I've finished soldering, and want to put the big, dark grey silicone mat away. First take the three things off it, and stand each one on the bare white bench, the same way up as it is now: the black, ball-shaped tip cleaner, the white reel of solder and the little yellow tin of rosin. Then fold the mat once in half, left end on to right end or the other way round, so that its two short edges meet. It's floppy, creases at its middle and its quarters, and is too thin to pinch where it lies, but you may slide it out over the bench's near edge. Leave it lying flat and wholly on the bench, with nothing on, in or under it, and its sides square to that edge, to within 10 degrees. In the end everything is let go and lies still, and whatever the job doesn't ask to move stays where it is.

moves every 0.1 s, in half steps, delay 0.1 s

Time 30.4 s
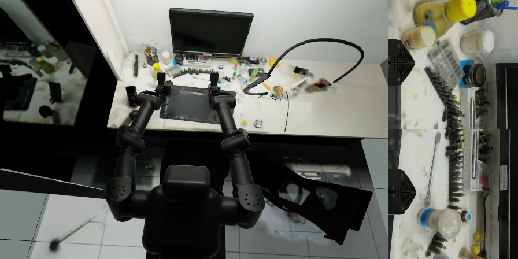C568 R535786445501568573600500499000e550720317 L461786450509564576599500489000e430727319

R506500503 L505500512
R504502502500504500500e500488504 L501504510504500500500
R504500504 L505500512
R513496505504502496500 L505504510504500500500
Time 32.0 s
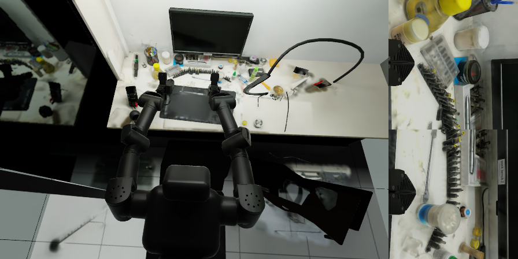C568 R536786446503567574600500495000e550718317 L463786453510560579599500488000e437724321

R500520500 L498520500496500500500
R499522494498500498500 L501520494494500503500
R499516490 L501516490494500503500
R499516486494500501500 L500516480488502501500
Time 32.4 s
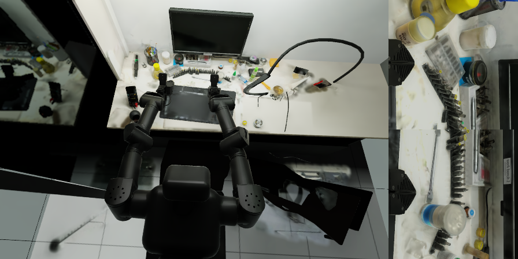C568 R536789446504567574600500495000e548718318 L463789453510562578599500488000e440722322

R500520480490500501500e506498501 L499520470480502502500
R499520472484500501500 L496520462474500504500
R501520470482498498500 L498520456470500505500
R503520466480500500500 L499520452472502505500
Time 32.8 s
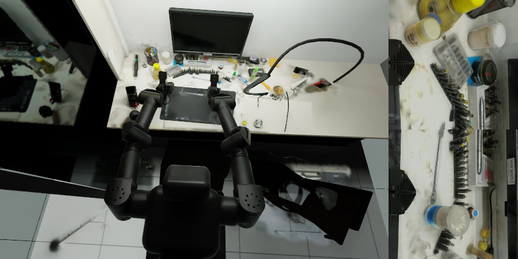C568 R536790443503571570600500495000e549717318 L462789448509573568599499487000e439718323

R503520464480500500500 L499520450474504504500
R498520458478500500500 L494520452476506504500e515470507
R492520453476500500500e486476505 L488520455476506504500
R485518451484500501500 L474520458481508510500e522472504
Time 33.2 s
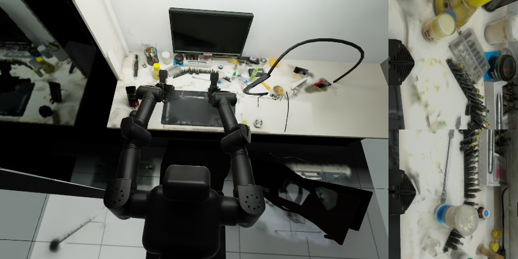C568 R535790437503579561600500495000e550715318 L463790440511582556599498483000e439713325

R483518451492500501500 L472520456483504508500
R486520455 L468520457489504507500
R483520451 L472518456494504505500e410568480
R481520450 L482520456496506502500e431566474
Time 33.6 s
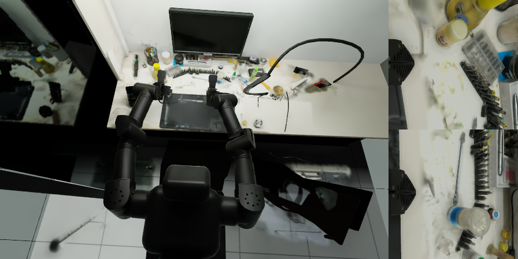C568 R533790430504580560600500494000e558723315 L458790434508586551598503480000e431715324

R481522452e532536479 L496518452495506494500
R479522452e528530481 L490520453496506498500
R482520454 L488520455
R487506465 L491504469
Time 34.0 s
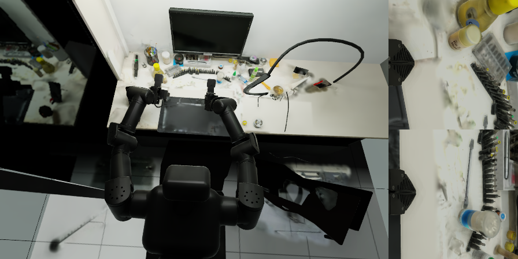C568 R530790423504580560600500494000e563729312 L456790427512585551598499478000e420723320

R492492479494498501500 L496490480
R497476490 L499474492
R498462498 L500460500
R498468504 L500468504
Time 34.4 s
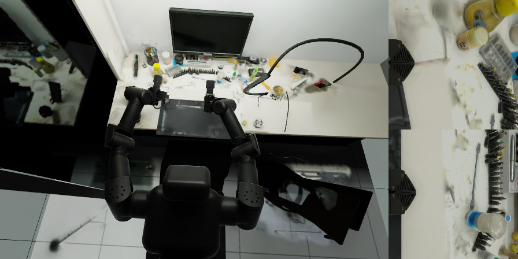C568 R529786419503582557600500495000e564730311 L455786424511587548597500478000e418724319

R498484504e508490503 L500486504
R500496502
R504496504
R502498502
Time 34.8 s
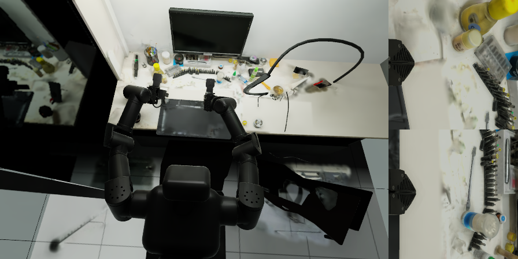C568 R529785420503582558600500495000e566730311 L455785424511586549597500478000e417725318

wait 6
R510492473502502500540 L504494484503492492536
R519482446504504500540 L509490467509486485536
R514494457502502500540 L504498474507490487529
R512496457502502500540 L506496473509490485511
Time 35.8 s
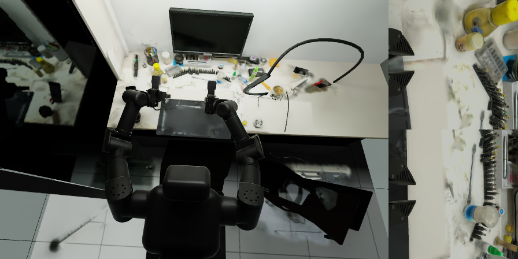C568 R532782413505581559600499493038e571735307 L456784420514584553598494484033e413732313

R517486442504504500540 L509486467512486481500
R520486436504504502529 L504494459510486483500
R524488437504504502515 L508494459510486483500
R530484439506506499505 L508492459512484481500
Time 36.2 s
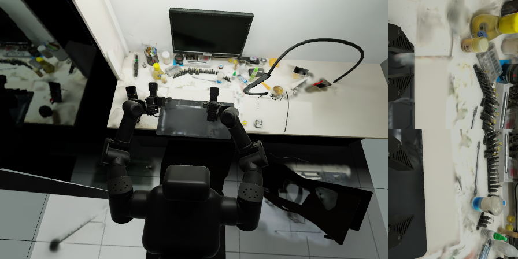C568 R536778402507579561599499489076e577741299 L458780413518577561598483493035e409744302

R529486441506506499500 L506496459510484481500
R533486445504504500500 L506498457510486481500
R543486446504504500500 L506496457512484481500
R545484450506506499500 L506500457510484483500
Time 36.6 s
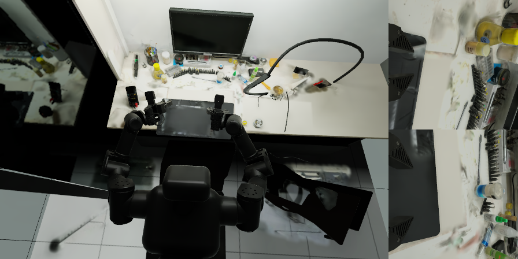C568 R543774390510576564599499485077e585746290 L460779405520568570595469502035e407754288

R548488453506506499500 L510500457510486481500
R554488457504506500500 L508500455512486481500
R557488461504506500500 L508502457510486481500
R559488466504506500500e554486457 L510504455508486481500
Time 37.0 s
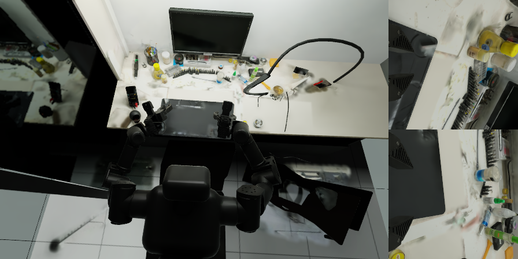C568 R553771383513574566598499481077e593747281 L461779398521560577591458508035e408762275

R563490470504506500500e556480455 L508502455510484481500
R564488474506506497500 L508502455510484481500
R562490476504506498500 L510504455510486481500
R566492480504506498500 L510502455510484481500
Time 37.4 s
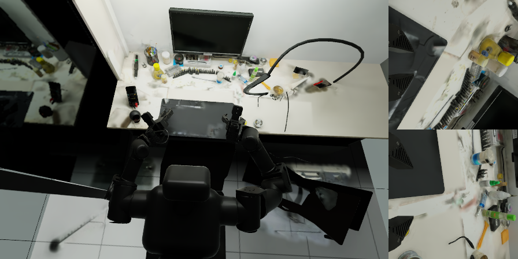C568 R567769377517571568597499477077e604743272 L463778389519549585582444514035e413767258

R567490484504504500500 L510504455508486481500
R567492484504504500500 L514504455510486479500
R571490483506506497500 L508504455510484481500
R567492484504506498500 L514508453508486481500e513498443
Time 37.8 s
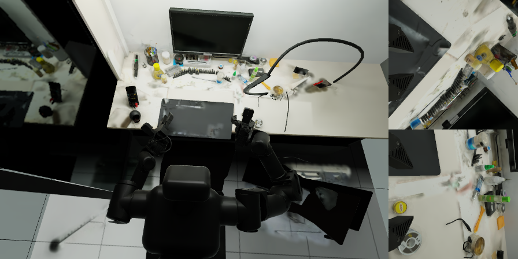C568 R580766374520569570596500473077e611739263 L465778381515540591571432517035e419769243

R563494482502506500500 L511504449512484477500e514494438
R561492484504506500500 L516506438514482475500
R535498489 L518512432512478473500
R511502493e509488489 L516510434513478471500e543488440
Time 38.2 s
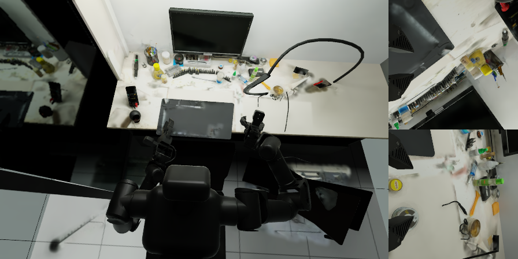C568 R592765372523567571595500469077e616735256 L466777370508526596556419518035e426768230

Re506490497 L514510434513478471500e532488455
L516512434514480475500
R496502498 L519516442514480473500
R496502498 L511522447512478473500
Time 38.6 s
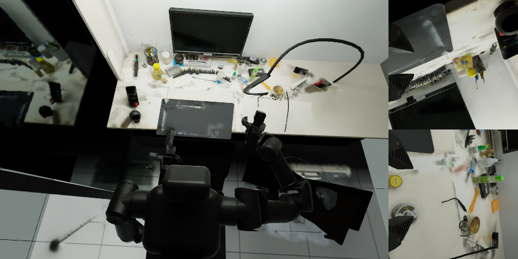C568 R592765372523567571595500469077e616734255 L469777358496513599535407513035e436766222

L508532457512478473500e528506517
L509536467514478473500e510520547
L515532485514484479500
L513528493512488483500
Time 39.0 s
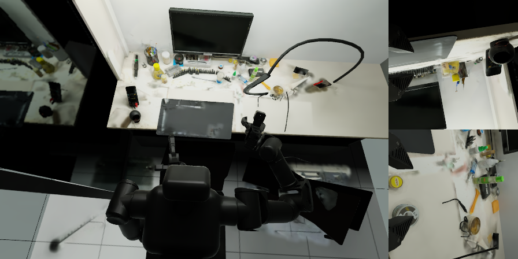C568 R591765372522567571595500470077e616734255 L469783351483506598516402509035e442767225

L506526495509488487500e507516554
L506518499507492491500e502512548
L506508503505496493500
L502510502503494494500
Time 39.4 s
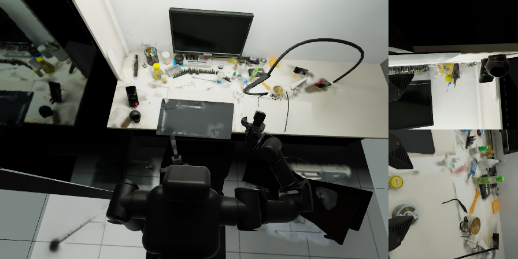C568 R591765371522567571595500470077e616734255 L470788350476502597505400503035e445770234

L498514500503494494500e504506526
L502510502506496495500
L500510500504496496500
L500508500502496496500
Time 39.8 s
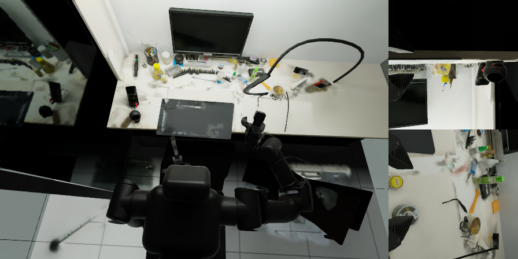C568 R591765371522567571595500470077e616734255 L470791350473500596501400501035e445770238

hold
hold
hold
hold
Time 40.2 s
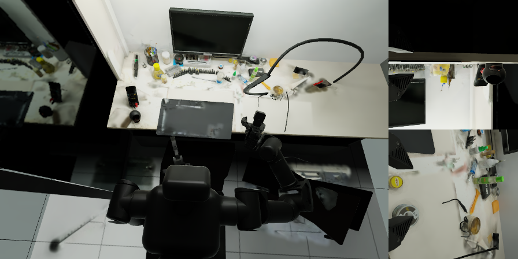C568 R591765371522567571595500470077e616734255 L470791350472500596500400500035e446771240

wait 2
L492502523
L486502543
L481496554
L483498552
L489498531502500500465
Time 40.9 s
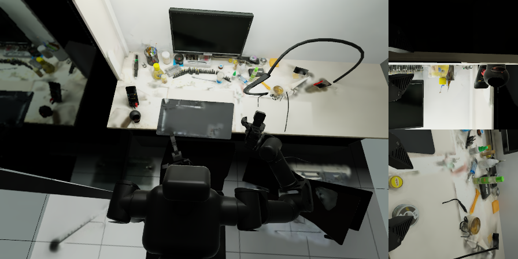C568 R591765371522567571595500470077e616734255 L468791358472501596500400501035e445771244

L495498511502500500465
L498500502500502502476e491502507
L498500500500500502495e491502507
hold
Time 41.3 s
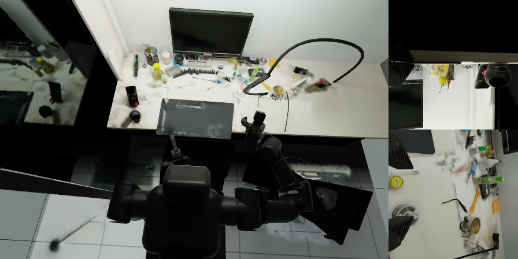C568 R591765371522567571595500470077e616734255 L467791361472500596500400500002e444771247

hold
hold
L500492500500500504499
L500486500501500510499
L502470502502500522499
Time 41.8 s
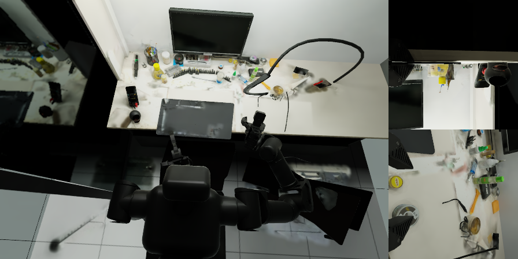C568 R591765371522567571595500470077e616734255 L467790361472500596502400500002e444771248

L502460502503500530499
L506452501503502534499
L510452501503502534499
L506472501504500520499e504500496
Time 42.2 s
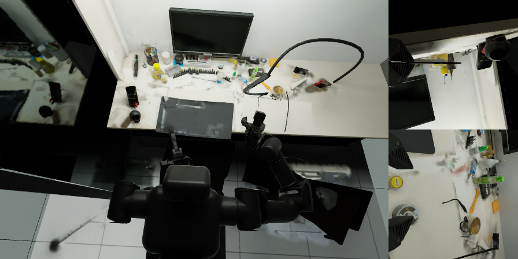C568 R591765371522567571595500470077e616734255 L468781361473492596526403499002e442772253

L502494502503500506499e510500483
L496504498
L498498498
hold
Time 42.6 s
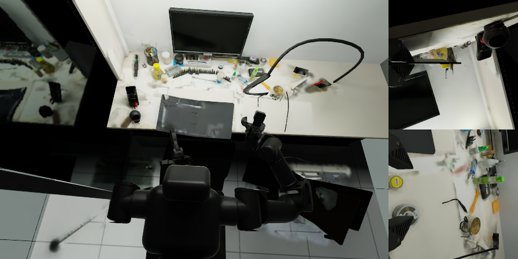C568 R591765371522567571595500470077e616734255 L469780361474491596528404498002e442772252

hold
hold
L504484500501500512499
L510470499502500522499
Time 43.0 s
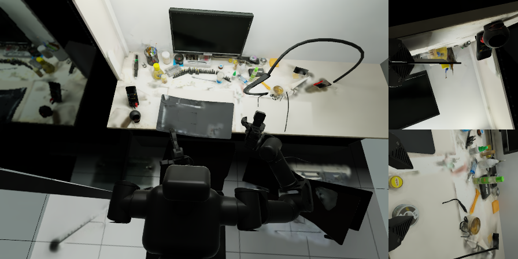C568 R591765371522567571595500470077e616734255 L469779360474490596530405498002e442772252

L514464501501500532499
L518460502502500538499
L520464500502498538499e496500482
L522466500502498538499
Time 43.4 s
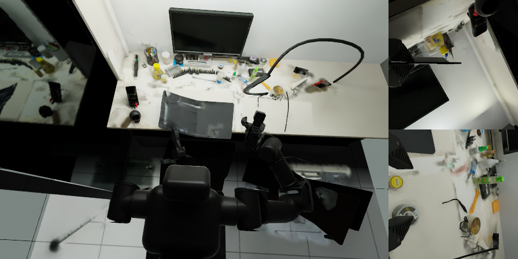C568 R591765371522567571595500470077e616734255 L473770360478481596552415495002e441772251

L526466500499498536499
L528466499499498536499
L530468499501498536499e467500511
L532468499501500536499e458500522
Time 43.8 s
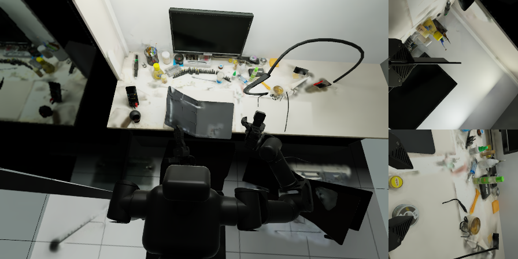C568 R591765371522567571595500470077e616734255 L480762359483475595576435497002e438772248

L544464500504502538500
L546466498503500536499
L542474498503500536499
L542476498504500538499e466498521
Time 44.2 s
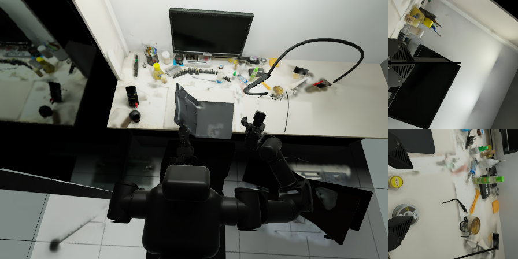C568 R591765371522567571595500470077e616734255 L490756359493469595591460494002e432772251

L544480498504500538499e466496527
L554478497504502538499
L552484495503500536499
L548488496503500536499
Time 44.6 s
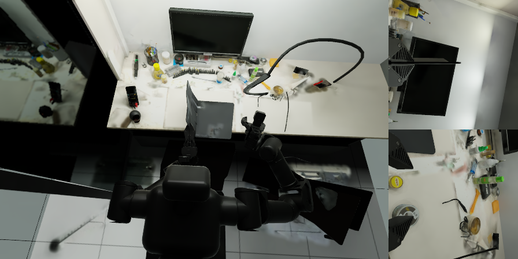C568 R591765371522567571595500470077e616734255 L500753359502466594599488494002e428771254

L548492498503500536499e484496522
L546494498503500536499e484496526
L548498496504502538499
L548500496503500536499
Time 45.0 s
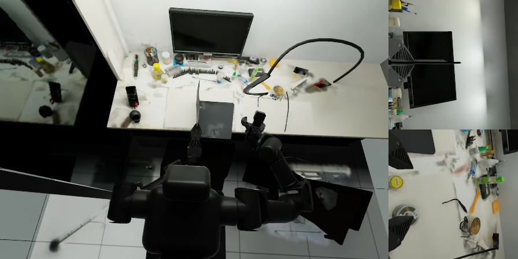C568 R591765371522567571595500470077e616734255 L509753358510466594599513494002e426771256

L544504498503500536499
L544506500501500536499
L543510504501498536499
L543512508501498536499e505496534
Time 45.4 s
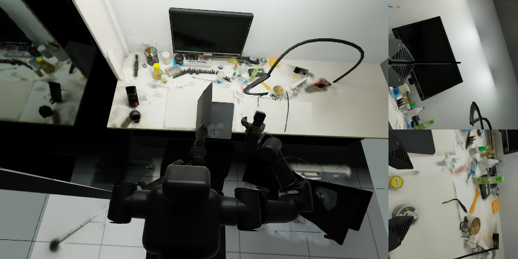C568 R591765371522567571595500470077e616734255 L518754358520469593592540494002e426771258

L540516514504500538499e506496540
L536518519504500540499
L534520521504498538499
L534522523501496536499
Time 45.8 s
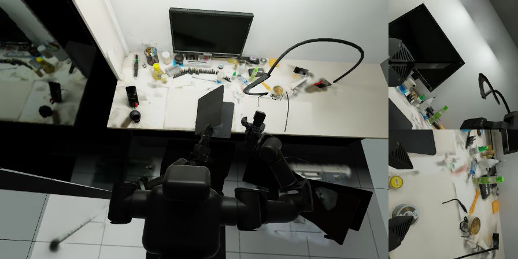C568 R591765371522567571595500470077e616734255 L528759361529475592574567495002e429770266

L533526527502496538499
L531528527502498538499e519488552
L527528528504498538499e517484555
L527528528504498540499
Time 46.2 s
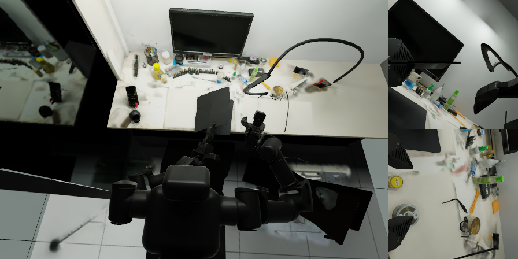C568 R591765371522567571595500470077e616734255 L534764365533482593556583496002e432768273

L527530526504498538499
L525530526504498538499
L522532524504498538499
L518526520505498534499
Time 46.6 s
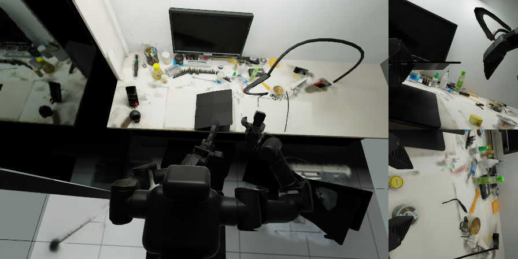C568 R591765371522567571595500470077e616734255 L540772370537491593530595497002e437765281

L511516513504498522499
L509512509504498518499
L509514507504498520499
L507512507504500518499e513484527
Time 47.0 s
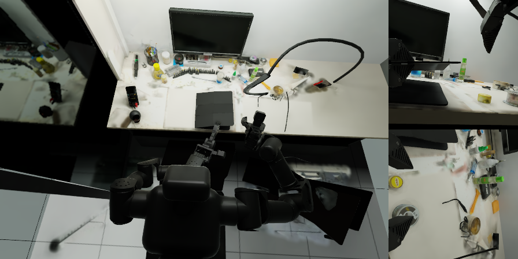C568 R591765371522567571595500470077e616734255 L542777372537497593513599498002e441763287

L505508508503500514499e508484525
L505502508503500510499
L504504504503498510499
L504506504503498512499
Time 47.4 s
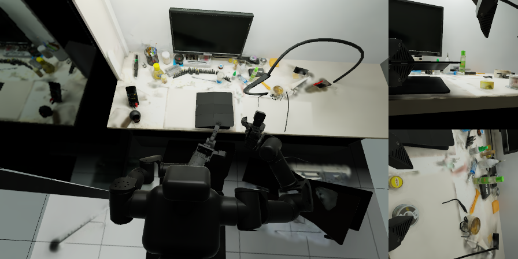C568 R591765371522567571595500470077e616734255 L543780373537500593503600499002e443760291

L504506504501500512499
L502502504503500508499
L502494502
L500492502
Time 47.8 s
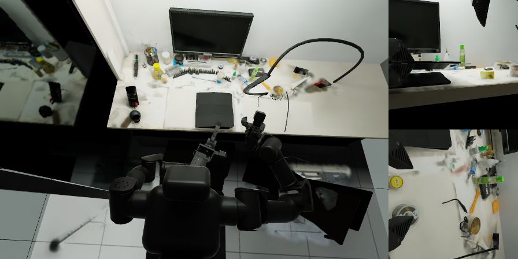C568 R591765371522567571595500470077e616734255 L544782373537502593496600499002e444759292

L500492502
L500492502
L500492502
L500494502
L500496500
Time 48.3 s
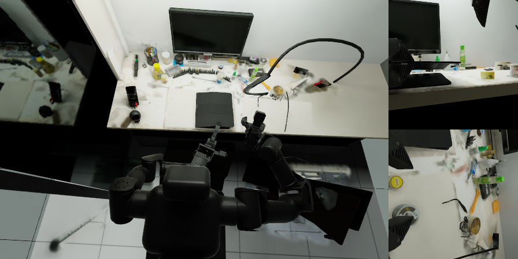C568 R591765371522567571595500470077e616734255 L544782373537501593496600500002e444759292

hold
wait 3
L502498500500500500514
L502498500500500500509
L500502500498500500506
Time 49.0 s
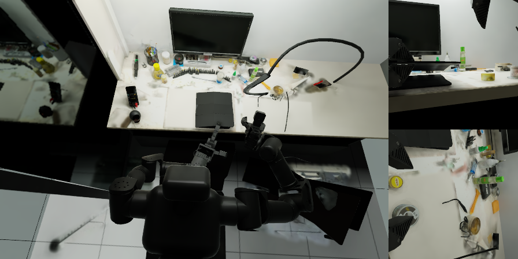C568 R591765371522567571595500470077e616734255 L544781373537501593497600501006e445759292

L498504500
L498504500
hold
L498510478
L498516454
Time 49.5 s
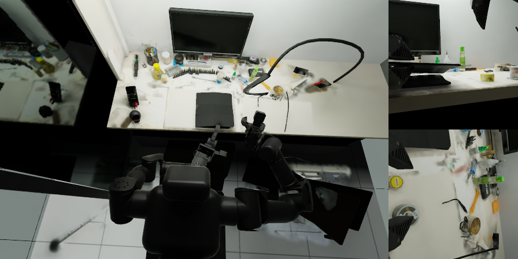C568 R591765371522567571595500470077e616734255 L543781372536501593497600500010e445759292

L500518438
L500514436
L501474448500502500540
L502438458498502500540e496498504
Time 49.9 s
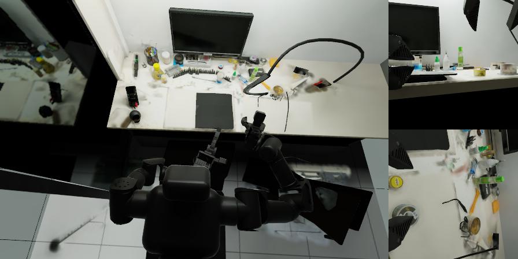C568 R591765371522567571595500470077e616734255 L543782362536501593496600500014e444761289

L502418478500502498540e500490516
L499432488498500498523
L500458496502500500512
L506484495
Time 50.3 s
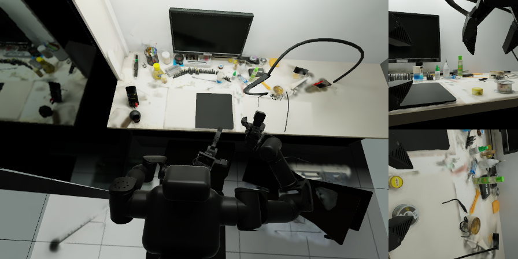C568 R591765371522567571595500470077e616734255 L543767358537500593497600501059e444759293

L502504498
hold
hold
hold
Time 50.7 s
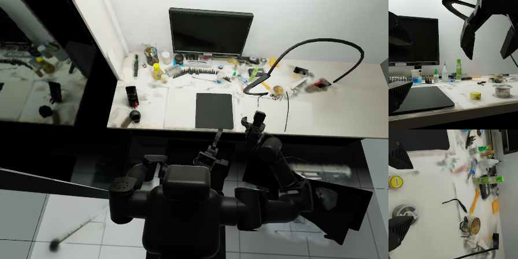C568 R591765371522567571595500470077e616734255 L543767357537500593497600501060e444758294

hold
hold
hold
hold
